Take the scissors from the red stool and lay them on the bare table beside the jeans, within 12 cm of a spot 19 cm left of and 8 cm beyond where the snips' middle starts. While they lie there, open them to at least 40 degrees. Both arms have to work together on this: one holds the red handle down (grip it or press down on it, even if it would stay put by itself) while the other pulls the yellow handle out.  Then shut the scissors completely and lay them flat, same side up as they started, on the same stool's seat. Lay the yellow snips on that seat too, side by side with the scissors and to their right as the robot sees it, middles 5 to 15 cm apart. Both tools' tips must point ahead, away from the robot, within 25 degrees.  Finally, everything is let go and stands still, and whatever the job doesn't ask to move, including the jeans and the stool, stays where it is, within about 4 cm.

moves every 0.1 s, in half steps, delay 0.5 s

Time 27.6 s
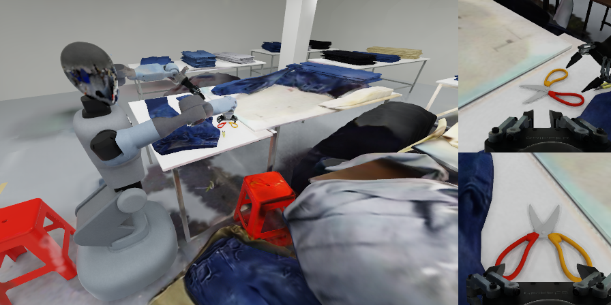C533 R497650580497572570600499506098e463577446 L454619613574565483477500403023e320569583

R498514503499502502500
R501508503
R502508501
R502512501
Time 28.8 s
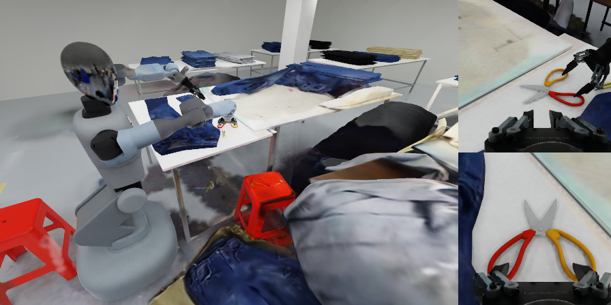C533 R498655582498571570600500502079e462580449 L454619614574565483477500403023e320569583

R501502498500500500480
R500502500500500500480
R500502500500500500480
hold
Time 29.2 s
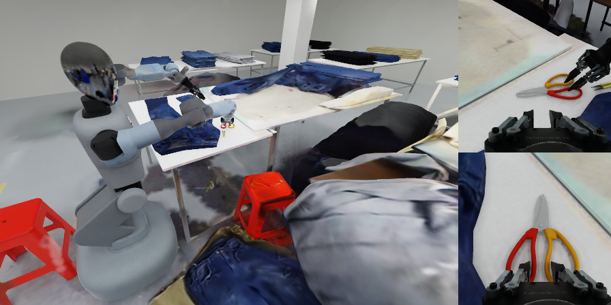C533 R498656582498572570600500502025e462580449 L454619614574565483477500403023e320569583

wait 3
R498470492
R497440486
R508430470501504498490
R517440456503508499490
R509470468
R508482470503504499490
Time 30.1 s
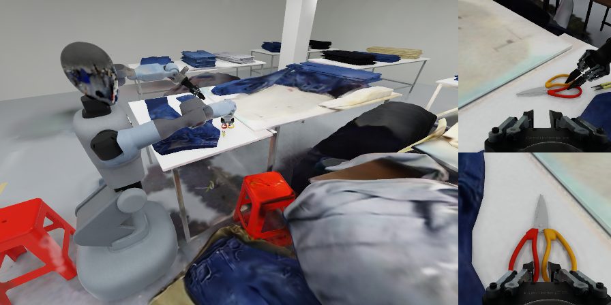C533 R497656581498572569600501501020e463579447 L454619614574565483477500403023e320569583

R516488458503506499490
R532486442503510499490e503470448
R529488443500510500490e500468453
R525490445498510499490
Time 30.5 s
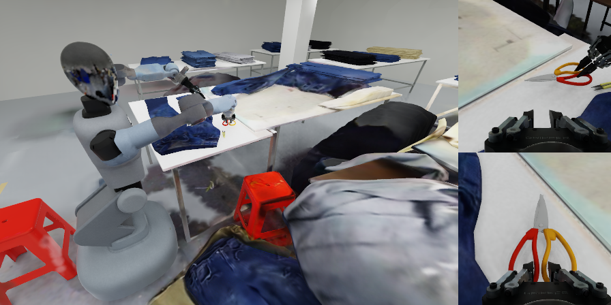C533 R501647574502572569600500497020e464573440 L454619614574565483477500403023e320569583

R530488446503512499490
R528488445503510499490
R526490444503510499490e493472456
R525488445501510498490e490468462
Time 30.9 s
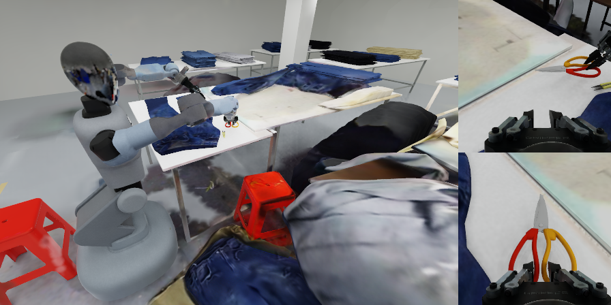C533 R506646564506572569600500491020e465570431 L454619614574565483477500403023e320569583

R529488443499510497490
R531488444503510499490
R529490443502510501490
R528490445500510500490e489478463
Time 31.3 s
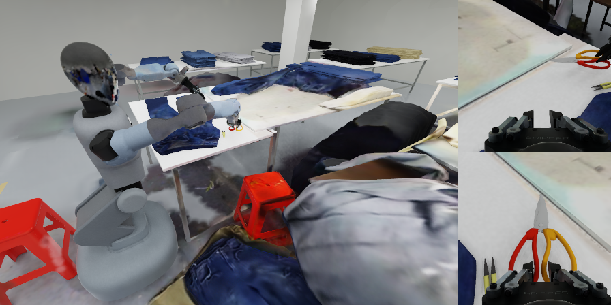C533 R513646550513572568598501481020e466567420 L454619614574565483477500403023e320569583

R529486447501510498490e487476467
R533486445502510497490
R534488443503512499490
R530490446503510499490
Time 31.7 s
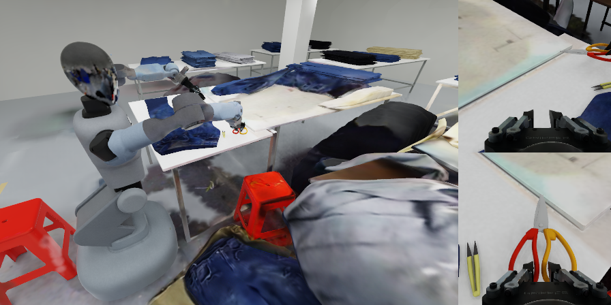C533 R519646539518572567597500474020e465564412 L454619614574565483477500403023e320569583

R529488447503510499490
R532492447501512498490e487484471
R532496447501512498490e486482473
R532504447501514498490
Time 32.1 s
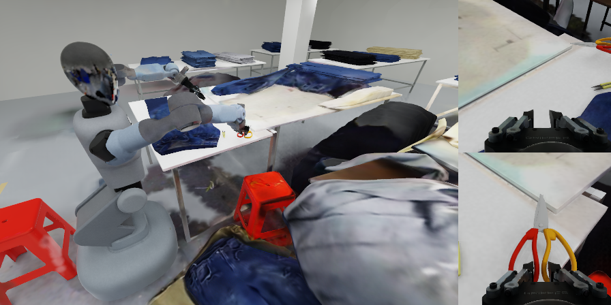C533 R527646524524573565594500465020e463562403 L454619614574565483477500403023e320569583

R532512447503516499490
R526524457503516499490
R525532461503518499490
R519548472500518500490
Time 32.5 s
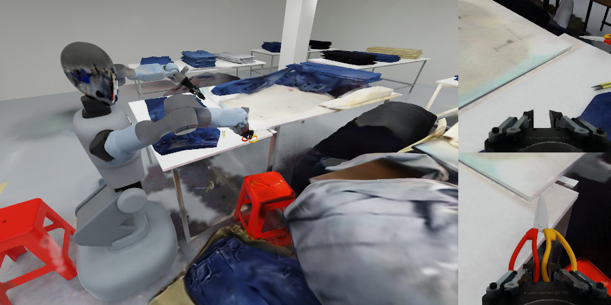C533 R533647513529573562591500458020e462561396 L454619614574565483477500403023e320569583

R515554479500518500490e509516505
R508558491502516501490
R507560497503516499490
R505562503501516498490
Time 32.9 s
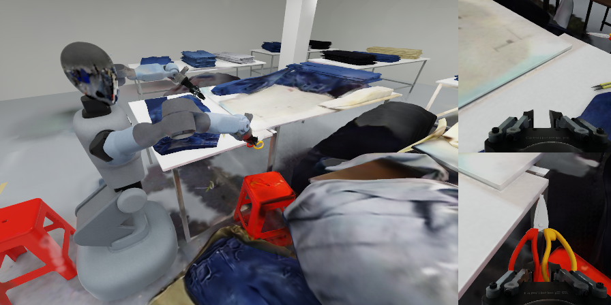C533 R539651503537572559585499447020e461563392 L454619614574565483477500403023e320569583

R500560512500514500490
R500558516502514501490
R503558514503514499490
R506558510501516498490
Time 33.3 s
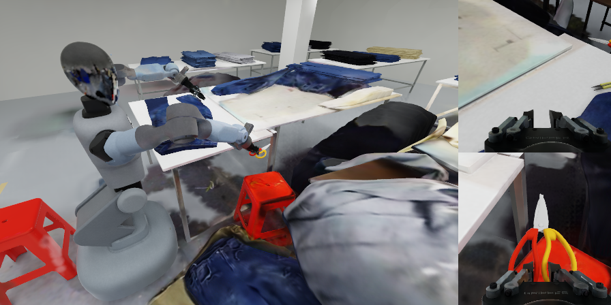C533 R543664497545572553577500436020e464567392 L454619614574565483477500403023e320569583

R505558512501516498490e517546526
R505556515503514499490e515550525
R506560513503514499490
R508558514501516498490
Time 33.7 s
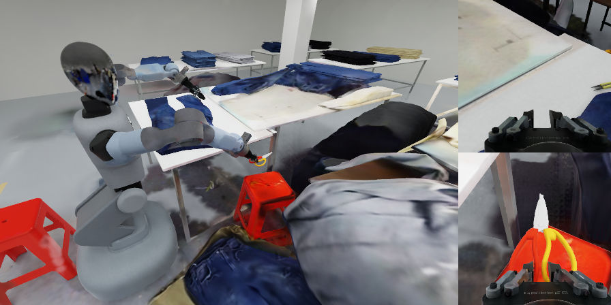C533 R543678498550572547569500427020e467573398 L454619614574565483477500403023e320569583

R506558513501516498490
R507558511503514499490
R508558510503512499490
R509558508501510498490
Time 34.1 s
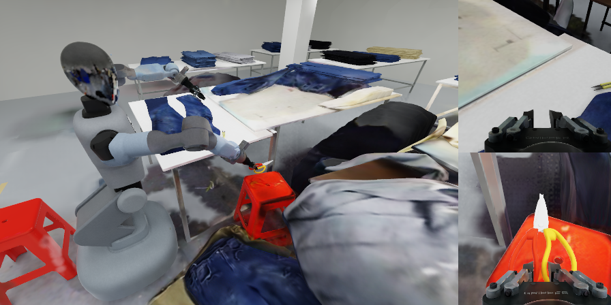C533 R544694499556572540559499419020e471584405 L454619614574565483477500403023e320569583

R508558510501510498490
R509552508501508498490e500554519
R509548508e499548513
R510536503
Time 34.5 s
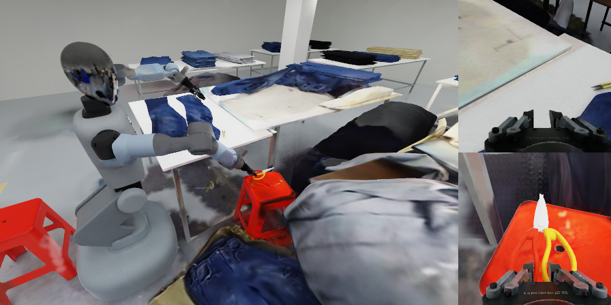C533 R544707500560572535551499414020e472592412 L454619614574565483477500403023e320569583

R509524505
R509510505
R509504505
R506498506503500499520
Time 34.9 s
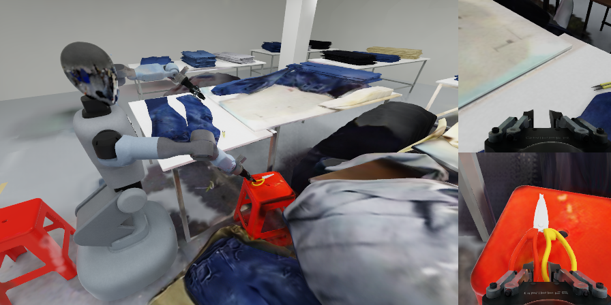C533 R544720501561572531547499412020e472602418 L454619614574565483477500403023e320569583

R504498505503500499520
R502496504500500500517
R503494502500500500505
R502494504
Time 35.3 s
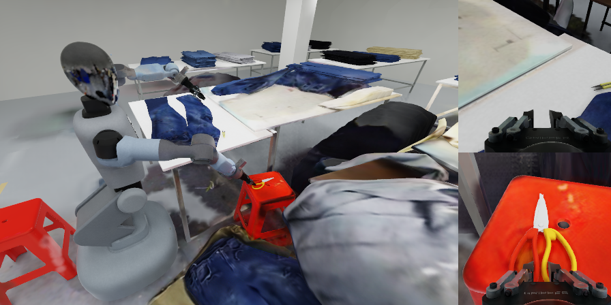C533 R545726501562572531546499411020e472607420 L454619614574565483477500403023e320569583

R501494505
R502494504
R501480503
R499468502
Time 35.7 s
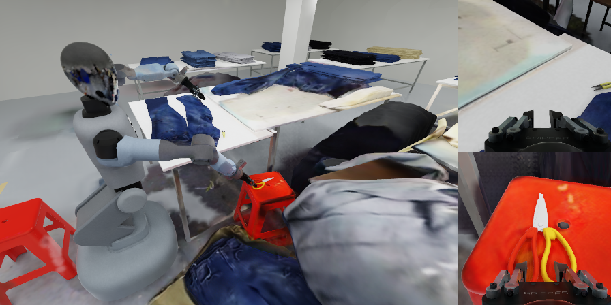C533 R545726501562572531546499411038e472608420 L454619614574565483477500403023e320569583

R496456500
R494452499
R496470500
R497492501
R496502500
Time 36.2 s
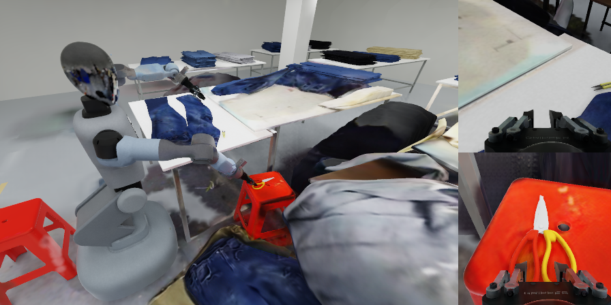C533 R545724501562572532546499411038e472606419 L454619614574565483477500403023e320569583

hold
hold
hold
hold
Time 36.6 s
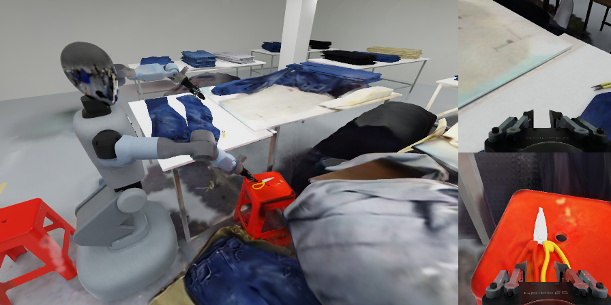C533 R545717501562572532546499411038e473601416 L454619614574565483477500403023e320569583

R491472492500498500500
R485442486500494500500
R480410490500486500500
R472398497500478500500
R471390502500474500500
R469390500499472502500
R471388502500472500500e477448426
R475388499500474500500e474458426
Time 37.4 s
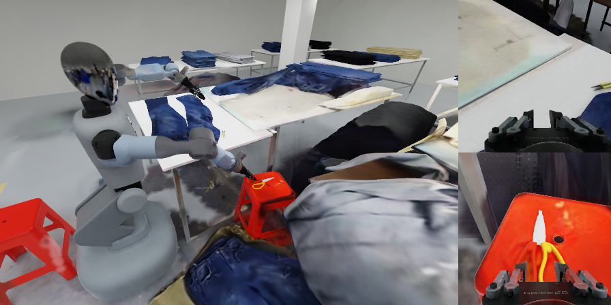C533 R542709499561572533549499413038e472595411 L454619614574565483477500403023e320569583

R469392505502474501500
R469386509501472498500
R461394519500470500496
R458400528500468500500
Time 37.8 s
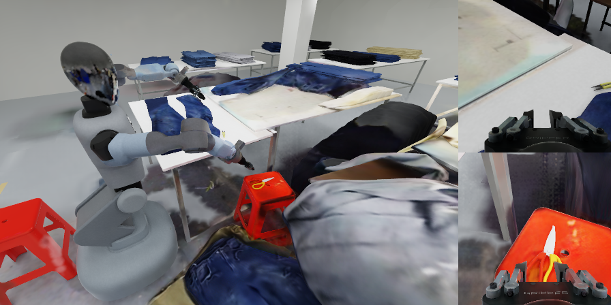C533 R536688499552573543565499424038e469580398 L454619614574565483477500403023e320569583

R456422539500470500500
R460436544500474500500
R463458548498476499500
R466464550499480497500e494460538
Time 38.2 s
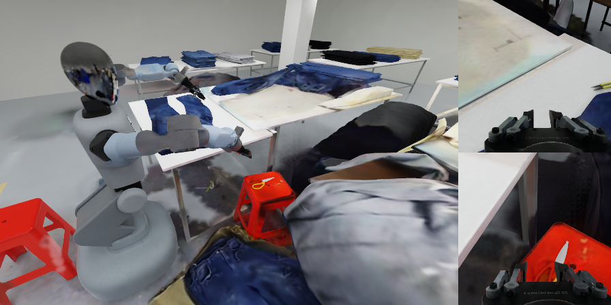C533 R529666500542574553579499439038e464572386 L454619614574565483477500403023e320569583

R463476550500480500500e494460545
R468480551498480499500
R472488551498484499500
R467492555500484500500
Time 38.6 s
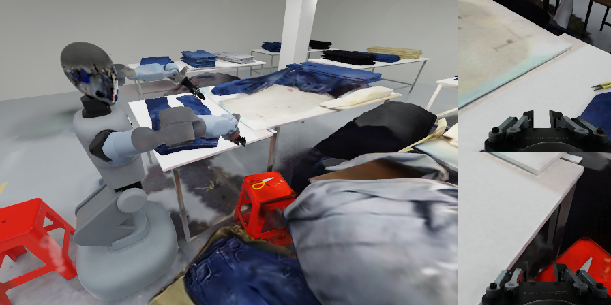C533 R519651509527575561591499460035e461564387 L454619614574565483477500403023e320569583

R463496555500482500500
R465496556500482500500e497478556
R465494558500482500500e494476561
R470494554498484499500
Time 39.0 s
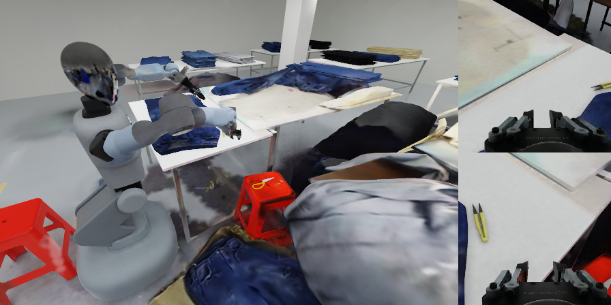C533 R511647519519575563596499472035e460559394 L454619614574565483477500403023e320569583

R472494551498486499500
R471496548500486500500
R481496535500490500500
R488498528501492498500e492490533
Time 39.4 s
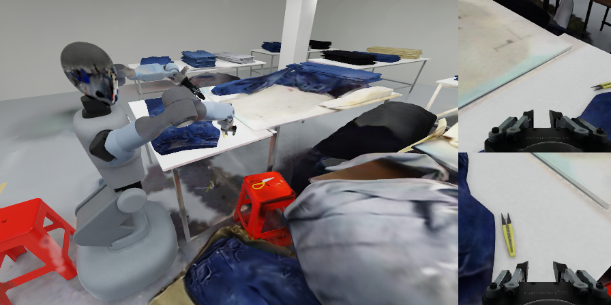C533 R502647531510575565599500485035e461557404 L454619614574565483477500403023e320569583

R486496527501492498500e490486533
R489498522498494499500
R495496516500496500500
R496498511
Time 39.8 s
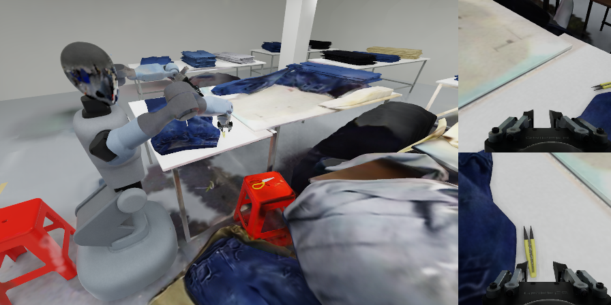C533 R495646541503576565600500496035e460555414 L454619614574565483477500403023e320569583

R496498511500496500500
R495496513e493492519
R497496512501498498500e492490518
R499498509499496497500
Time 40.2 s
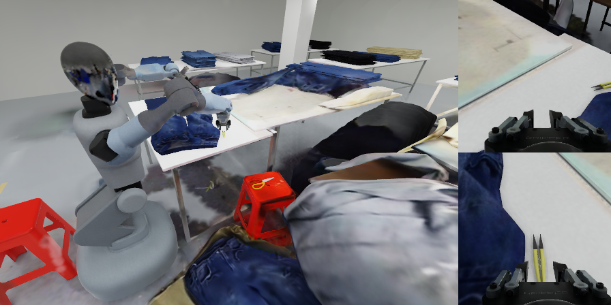C533 R492646546499576565600500501035e459554420 L454619614574565483477500403023e320569583

R499496509
R499496509
R500498504
hold
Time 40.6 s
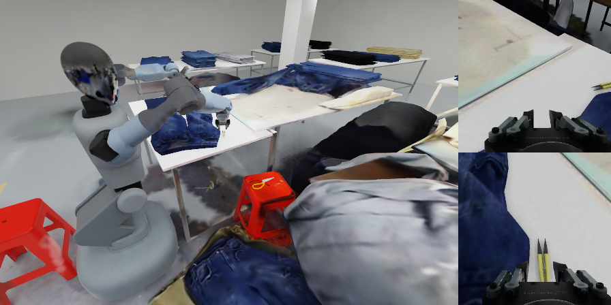C533 R490646548498576565600500503035e458553422 L454619614574565483477500403023e320569583

hold
hold
R506510510
R510522518
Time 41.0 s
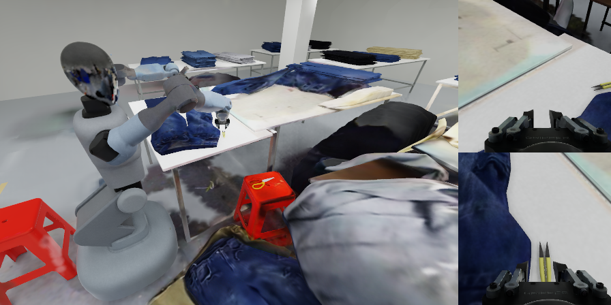C533 R490646549497576564600500505035e458553424 L454619614574565483477500403023e320569583

R511528521
R513524517
R510518515
R507508509
R504508505
R504510505
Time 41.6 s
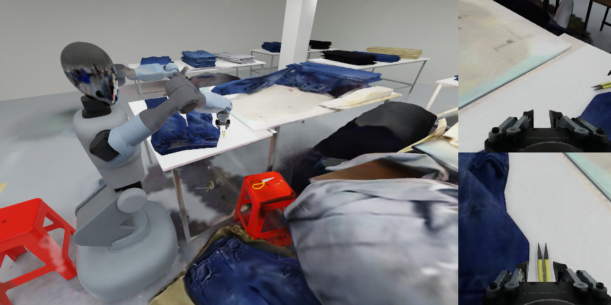C533 R491649552497576564600500505035e459554427 L454619614574565483477500403023e320569583

R502514504e510518499
R504512505e511518497
R503506502
R503506502
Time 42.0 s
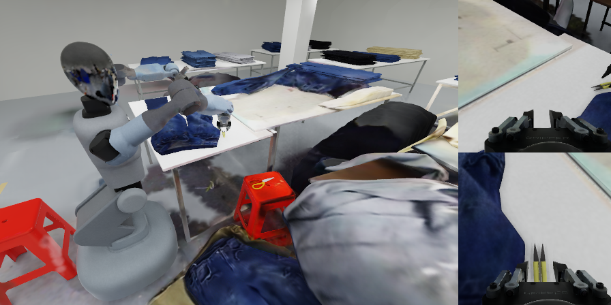C533 R492652554497576564600500504035e460557430 L454619614574565483477500403023e320569583

R504508500
R503510499
R503504499500500500464
R503502499500500500464
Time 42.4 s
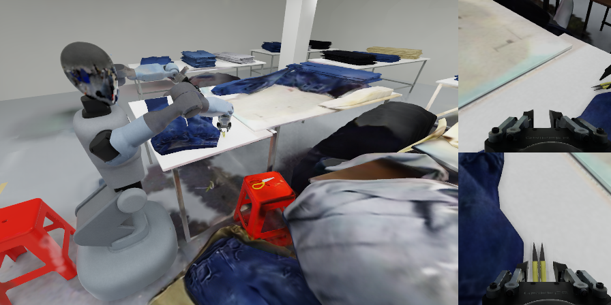C533 R492654555497576564600500505035e461560430 L454619614574565483477500403023e320569583

R503500499500500500477
R501502498500500500488
R501502498500500500488
R501502498500500500488
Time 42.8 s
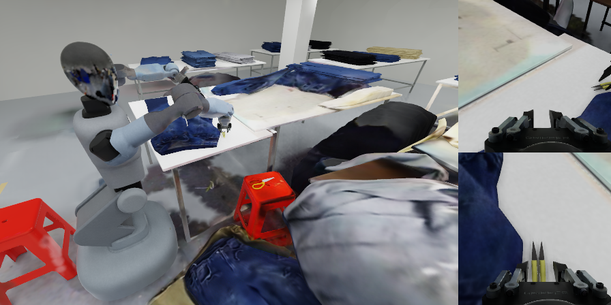C533 R492656555497576565600500505029e461561430 L454619614574565483477500403023e320569583

R501502498
hold
hold
hold
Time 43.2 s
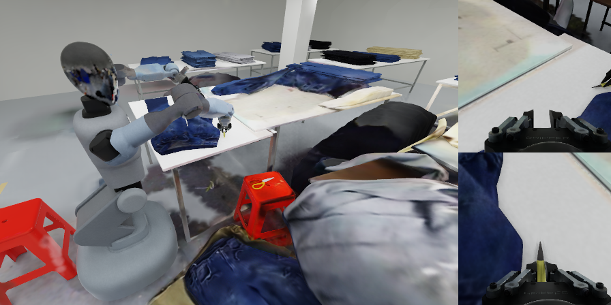C533 R493656555497576565600500505012e461560430 L454619614574565483477500403023e320569583

R500470493
R497438486500502500490
R515432474503510499490
R526452460503514499490
R538484448500516500490
R540494449500516500490
R540502449500516500490
R541500450500516500490
R541500450500516500490e493486473
